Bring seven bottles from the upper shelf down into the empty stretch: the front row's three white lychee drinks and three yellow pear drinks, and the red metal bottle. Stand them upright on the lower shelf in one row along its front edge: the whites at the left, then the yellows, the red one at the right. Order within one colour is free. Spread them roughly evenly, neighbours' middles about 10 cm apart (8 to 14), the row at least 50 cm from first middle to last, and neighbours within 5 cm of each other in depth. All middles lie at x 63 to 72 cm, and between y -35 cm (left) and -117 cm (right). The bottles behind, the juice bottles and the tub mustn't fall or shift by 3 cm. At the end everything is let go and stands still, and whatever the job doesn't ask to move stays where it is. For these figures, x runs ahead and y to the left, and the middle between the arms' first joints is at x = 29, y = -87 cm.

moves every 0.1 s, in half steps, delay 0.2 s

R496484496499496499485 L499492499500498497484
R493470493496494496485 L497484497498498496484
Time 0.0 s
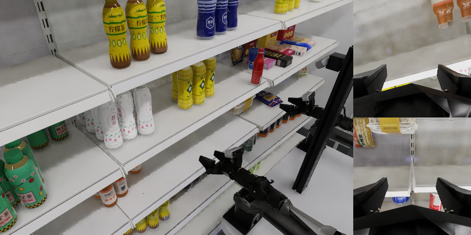C535 R645679542429507570430503429084 L533678440430508571431469435085

R479430487493486493492 L491462492497494492490
R468386482491478492500 L487440488498490487500
R445350478491472492500 L478416483499484480500
R431336476491468492500 L472404478497478476500
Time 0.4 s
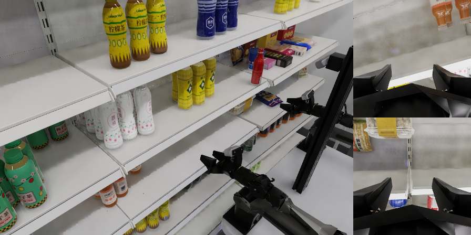C535 R643676541426514566434502425070 L533676440429512570431469435069

R411342474493468493500 L462394474500474473500
R395352471493468493500 L454392473500470473500
R377370464497472495500 L445394478503466473500
R369382458498476496500 L437396481504464474500
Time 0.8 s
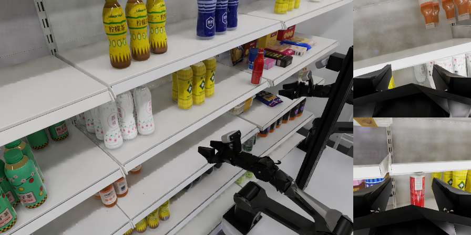C535 R631654537416522549449500414070 L529660436423522561436476427069

R360392459501484499500 L426404493507464477500
R356400461506486500500 L419410503510464480500
R353418461506490500500 L412424518510468482500
R353428461506494500500 L407434527509468487500
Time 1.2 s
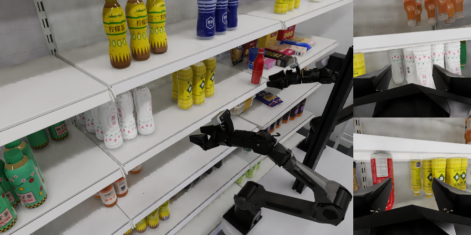C535 R608640528411530534464498407070 L518644434417532546448486416069

R349442465506500500500 L405450538505474491500
R351446472507504501500 L408462544504478493500
R365456487507510501500 L422472540502482494500
R381460499509514502500 L434476535503486497500
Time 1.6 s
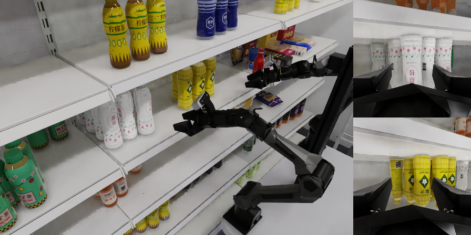C535 R579636519411537528470500405070 L503635441414539534461494408069

R418458511507514507500 L455480521501490499500
R450450517508514509500 L469478508500492503500
R486440522506512511500 L486476495500494506500
R509430524508510512500 L495476488500494506500
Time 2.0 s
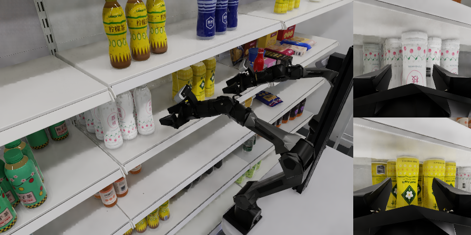C535 R557641515414542530468502405070 L492636449415544529466496406069

R521424524508508515500 L499474486502494507500
R525422523508506515500 L500472484502494507500
R525422523508506515500 L502474483501496508500
R525422523508506515500 L503474484499496507500
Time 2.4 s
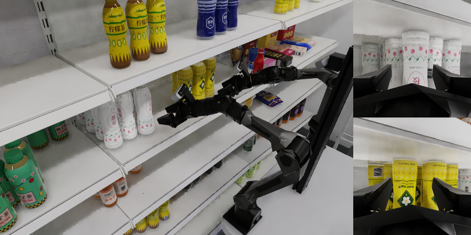C535 R554643515415543532466503406070 L490636450415545528467496406069

R525432520507506514500 L505478486500498506500
R519450514505504510500 L505482488
R512474508503502505500 L504488493
R503494503 L502494494
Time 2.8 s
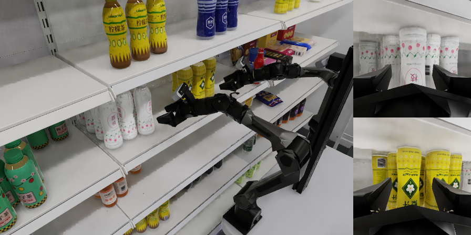C535 R556635517414538534464503407070 L490634449414543527468495405069

hold
R500506500
R499504499
R499504499
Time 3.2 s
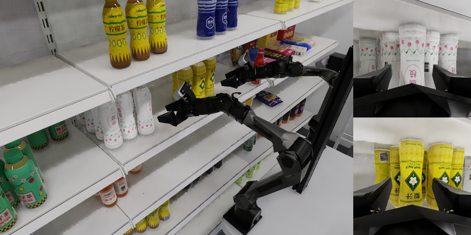C535 R557633518414536535464504407070 L491633448413542527468496405069

R500504500
R500504500
R499504499
hold
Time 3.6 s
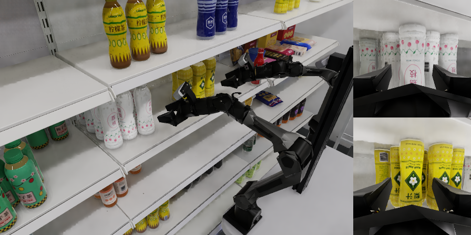C535 R557633518414536535463504407070 L491633448413542527468495405069

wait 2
R483504507 L483500507
R467502513 L465500512
R439502526 L438500525
R417500533 L419504538
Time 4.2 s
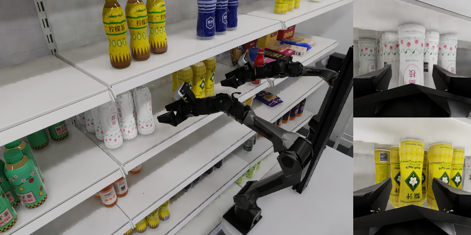C535 R556633518414536536463504407070 L490632448413542527469496405069

R418500532 L420504539
R431498527 L433502534
R452494519 L452496527
R464488514 L464492522
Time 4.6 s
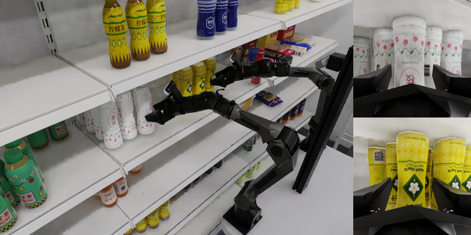C535 R544635524415537537462504408070 L478634451414544525469495405069

R476484509 L476490518
R483484507 L481490515
R489484506 L488490513
R493484505 L491488510504502504500
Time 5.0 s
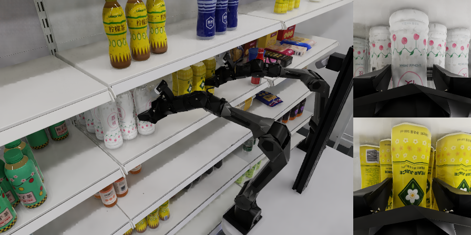C535 R538636526415538536463505407070 L472635454414544525469494405069

R496484504497498503468 L496488510504502504470
R500482503497498503468 L498488509504502504470
R500482500496498504481 L499488507504502504482
R498484496498498506484 L499488507504502504483
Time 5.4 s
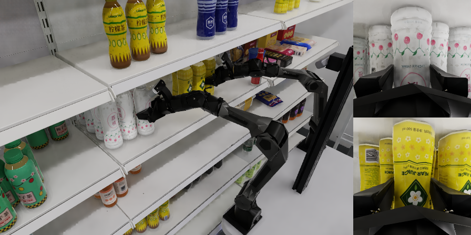C535 R537636527415538536463505407056 L471635454414544526469494405057

R500482494498498506484 L500488506504502504483
R500484494499498504484 L500488506504502504483
R501476496 L500480506
R501468496 L502472504
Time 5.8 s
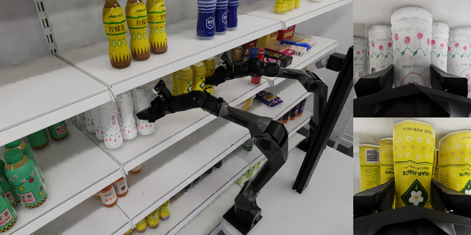C535 R537636527415539536463505407055 L471635454414544526469494405056

R504460496 L503464503
R504452496500498506490 L506456500
R505454497501498508490 L507458498
R505456497502498510490 L508460497502502507490
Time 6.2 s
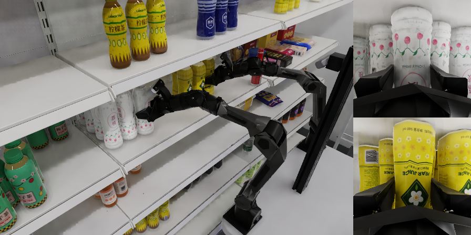C535 R536636527416541536463504407055 L470635455415545526469495405056

R505456497502498513490 L508460497503502508490
R505456497502498513490 L508460497503502508490
R505456497502498513490 L507460498505502510490
R505456497504498511490 L507460498505502510490
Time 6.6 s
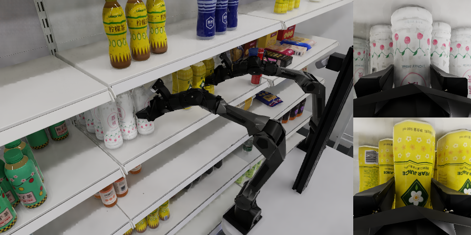C535 R536636526417543535463504407055 L470635455416547525469495405056

R505458497504498511490 L507462498505502510490
R504460498504498511490 L507466498503500508490
R504464498502498510490 L505474497502500507490
R504468498502498510490 L504482498
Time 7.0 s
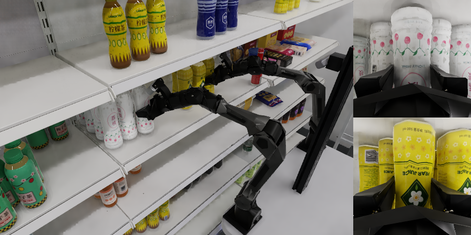C535 R536635526417542535463504407055 L470633455415546526468495405056

R503474500502498507490 L501492496
R503484500
R500496500
hold
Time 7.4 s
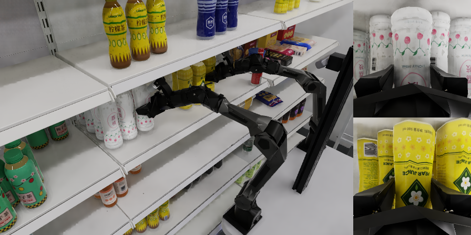C535 R537631526415539535463503407055 L471630455414544526469495405056

R499504501
R499504501
R499504501
R499504501
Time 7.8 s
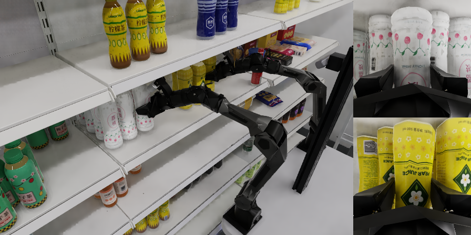C535 R537631526414538535464503407055 L471630455414544526469495405056

R499504501
R499504501
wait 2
R514502493 L514500496
R530502487 L529500491
R568498472 L562500478
R598492459499496501490 L589500469500502500490
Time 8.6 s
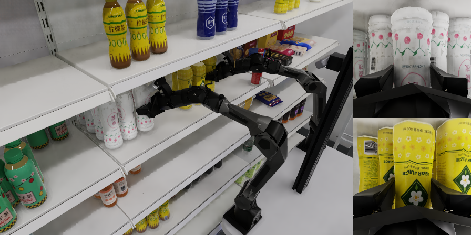C535 R538631526415539535464504407055 L471630454414543526469495405056

R625488456500488503490 L610500448500506497490
R636488455500478503490 L621502433500510497490
R643496459500472503490 L619512423496512496490
R647508464501466499490 L613522424494514495490
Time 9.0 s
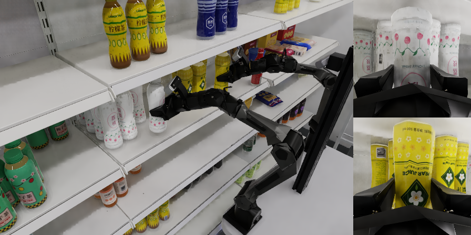C535 R554629520413538531467503406055 L486627447413541528468497405056

R639524463500464494490 L584548441493510493490
R628538464498462493490 L560568460492510491490
R594566469498470493490 L526606483495506488490
R563590471497474492490 L501634499495504485490
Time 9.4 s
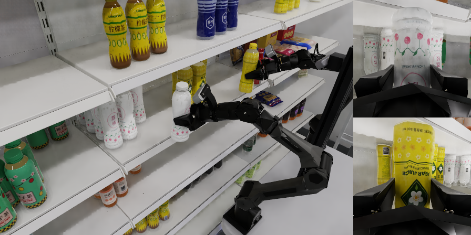C535 R581624516407534516484504401055 L506626432413538532463496407056

R522632482494486492490 L481660510498502485490
R495664490492492491490 L471668512499500486490
R479688497490498491490 L468670512502498489490
R476698500488502492490 L468668509502496491490
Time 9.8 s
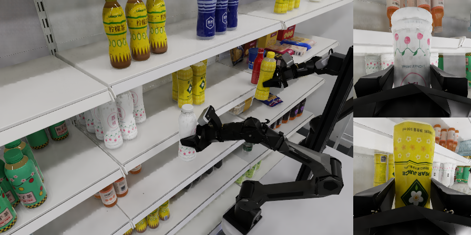C535 R596635513406534506497507400055 L510647428416544531463493407056

R478696504488504495490 L471664506504496493490
R482692505487504497490 L470664503505494491490
R482690508487506497490 L472656502504494490490
R484690509488506495490 L474648499504494490490
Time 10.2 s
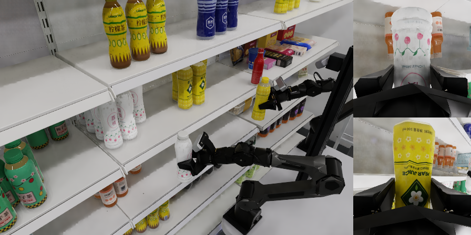C535 R597664514407536505498508400055 L508674428416547529464493407056

R488670513488508495490 L476624500504494493490
R490648518490512496490 L478600504505494494490
R476616527491514498490 L471572512504498498490
R461598535493516499490 L468558517503500500490
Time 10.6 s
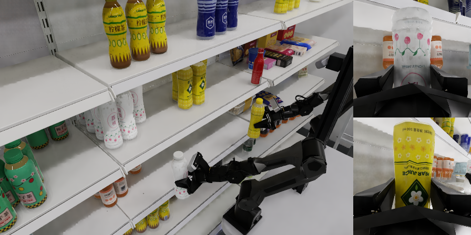C535 R596691513407537503499506400055 L505697427418551527465494407056

R431572548494518498490 L458544538504506501490
R404554557494520498490 L449534554504510504490
R386536559496518499490 L429524568503510505490
R382530555496516499490 L412514572506508508490
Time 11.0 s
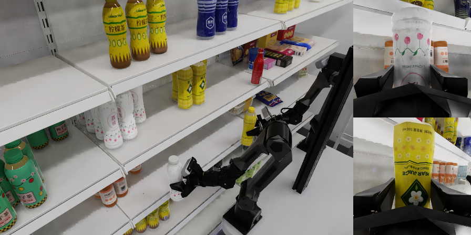C535 R588703516407537505497505400055 L500704432419549531462495408056

R384532547494514495490 L405512562505504507490
R388536539494512492490 L402512550503498505490
R404538533494510492490 L416514538
R418536529493510493490 L431514530501496501490
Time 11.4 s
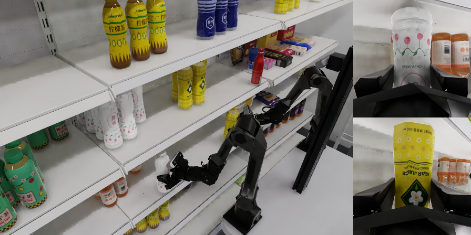C535 R567703522406535508494505400055 L486706444419545538455495411056

R438534525493510496490 L447518517
R450530523493510496490 L460520512
R469532520493510496490 L473526506501494499490
R481536518494510498490 L483528501
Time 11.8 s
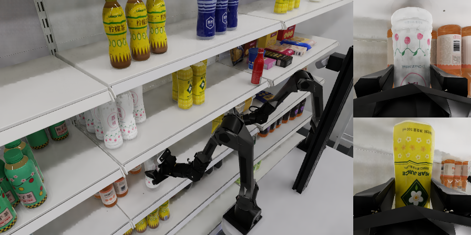C535 R552706525407536508493506400055 L474707451419543539454495411056

R494536516493510499490 L493524496
R501534514493510499490 L494516495503494503490
R502520513493510502524 L497510495501494501523
R501508514495510503524 L499512492501494499523
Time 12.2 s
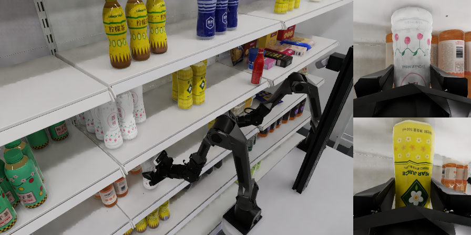C535 R549711525408539508494506400055 L472711452419544539454495411056

R504514514492510501518 L504514490498494496518
R518540513491510489500 L512532484496494489500
R523554513491510484500 L515538484495494488500
R525556511491510484500 L515536484495494488500
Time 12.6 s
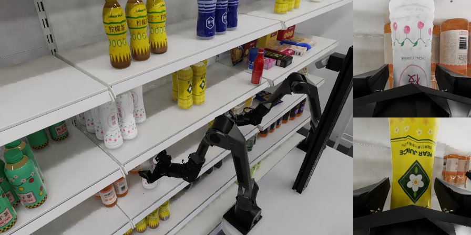C535 R545705526405530508493506400078 L469707453417537541454495411078

R523554510492510485500 L515536484495494488500
R519548509493508486500 L512532487496496489500
R514534505495504490500 L511526491495498490500
R507518501498500493500 L507518495497498495500
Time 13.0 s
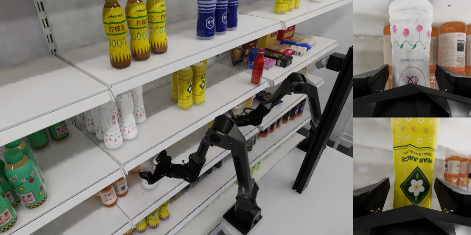C535 R547708527406533510490504401078 L470709452417539539456496410078

R503506500 L503510497
L501504499
hold
hold
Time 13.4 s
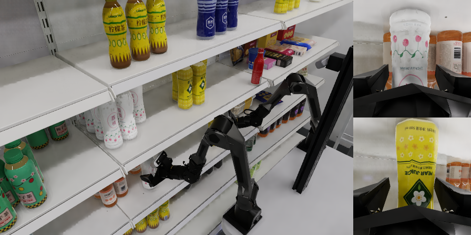C535 R549711527408537511489503401078 L471711451418542538457496410078

hold
R514496496 L512496495
R531492492 L525494487
R569480489 L552482474
R593462486 L572466464
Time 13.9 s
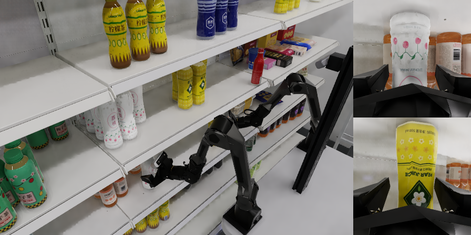C535 R550713527408539511489503401078 L473712451418544537457496410078

R616450475502498507500 L591452452503500505500
R628446467502496507500 L600446444503498505500
R638444456502494507500 L601442440503496505500
R644444446500490506500 L600446439500496503500
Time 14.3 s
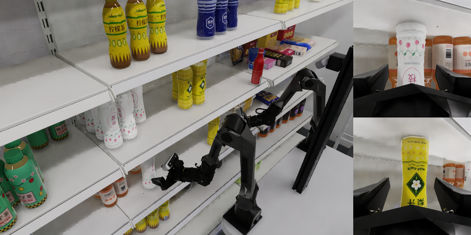C535 R567708524409539511489503401078 L486708444418544537457496410078

R628438445502490504493 L583452445499494499500
R612434449501488501494 L568458453497494497500
R576420460500490497500 L553450464497496495490
R549406469498492493500 L545440470497496492490
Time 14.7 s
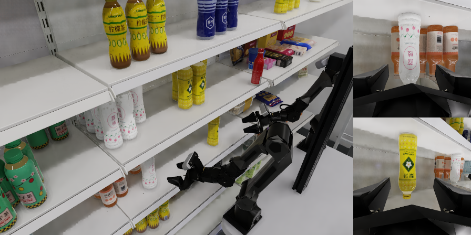C535 R589695517406534507494503400074 L501696436416539537459496409078

R518384473499492492500 L529410483497498492494
R496364475499492492500 L514382493497500492500
R482352478499492492500 L506362500497500492500
R477350477498492490500 L503356503497502492500
